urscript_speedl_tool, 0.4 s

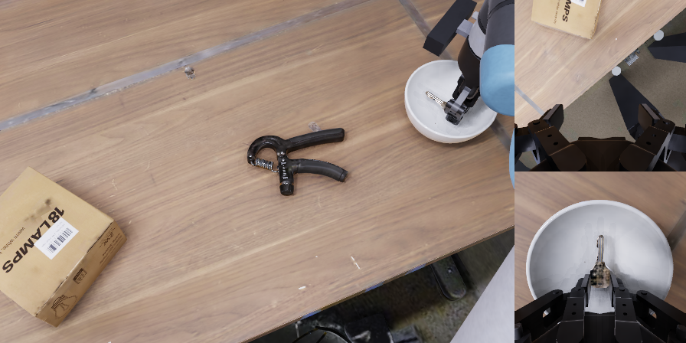R 313 750 490, 1 100 0, 61 -1 79, 22. L -286 496 66, 1 100 -4, 95 -2 -30, 85. Camera 802, 0 89 45, 100 0 0

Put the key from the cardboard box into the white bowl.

speedl(in_tool([-0.001, -0.001, -0.013, 0.01, 0.01, 0.00]), a=5) # right
rq_move(148) # right
speedl(in_tool([0.000, 0.000, 0.000, 0.00, 0.00, 0.00]), a=5) # left
rq_move(0) # left
